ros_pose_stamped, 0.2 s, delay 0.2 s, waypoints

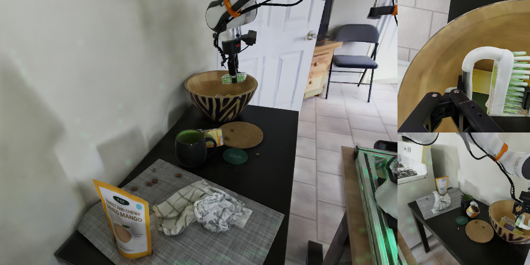R 570 -398 156, -15 -4 -99, -19 98 -1, 62. Camera 296 565 531, 36 -75 -55, -91 -41 -4
pose: {position: {x: 0.5703, y: -0.3978, z: 0.1564}, orientation: {x: 0.095, y: -0.992, z: 0.012, w: 0.079}}
gripper: {position: 0.0617}

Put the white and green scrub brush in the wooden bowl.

pose: {position: {x: 0.5928, y: -0.4035, z: 0.1166}, orientation: {x: 0.036, y: -0.996, z: 0.005, w: 0.087}}
gripper: {position: 0.0216}
